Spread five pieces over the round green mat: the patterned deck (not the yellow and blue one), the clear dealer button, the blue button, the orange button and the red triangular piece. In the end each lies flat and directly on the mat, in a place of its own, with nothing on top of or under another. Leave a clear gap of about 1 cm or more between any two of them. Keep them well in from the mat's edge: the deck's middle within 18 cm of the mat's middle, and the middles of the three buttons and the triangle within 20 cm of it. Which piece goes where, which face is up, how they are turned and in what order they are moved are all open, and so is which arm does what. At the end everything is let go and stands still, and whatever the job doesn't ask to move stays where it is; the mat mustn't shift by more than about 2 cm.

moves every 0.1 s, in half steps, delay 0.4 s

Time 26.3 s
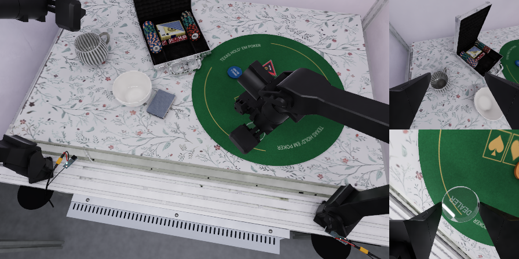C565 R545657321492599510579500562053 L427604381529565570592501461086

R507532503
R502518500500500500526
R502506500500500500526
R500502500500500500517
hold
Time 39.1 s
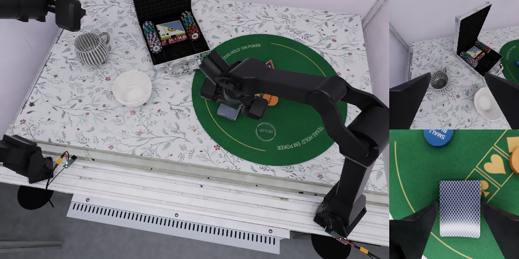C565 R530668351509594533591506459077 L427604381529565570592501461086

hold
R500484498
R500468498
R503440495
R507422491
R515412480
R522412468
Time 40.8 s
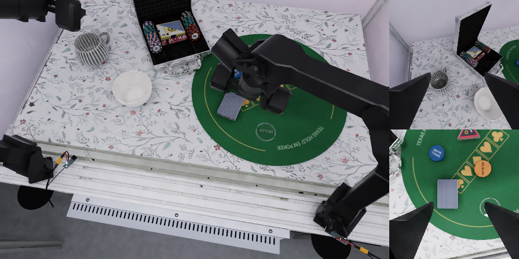C565 R536644343509594533591506459082 L427604381529565570592501461086

hold
hold
hold
hold
hold
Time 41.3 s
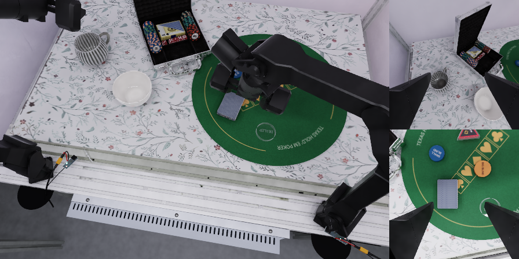C565 R536644343509594533591506459082 L427604381529565570592501461086

hold
hold
hold
hold
hold
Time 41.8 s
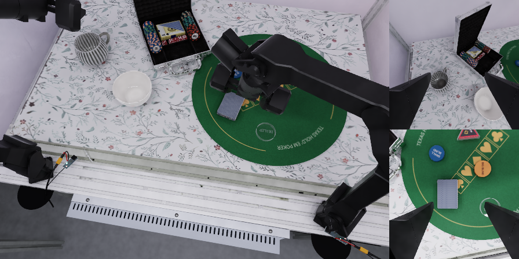C565 R536644343509594533591506459082 L427604381529565570592501461086

done
